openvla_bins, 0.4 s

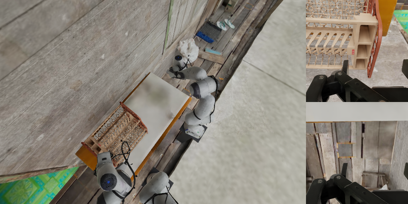R 245 -301 1665, 4 31 95, -80 -56 22, 88. L -322 368 934, -39 8 92, -57 76 -30, 84. Camera 1576, 0 -37 -93

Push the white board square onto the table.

128 128 129 128 128 128 253 128 128 128 128 128 128 244
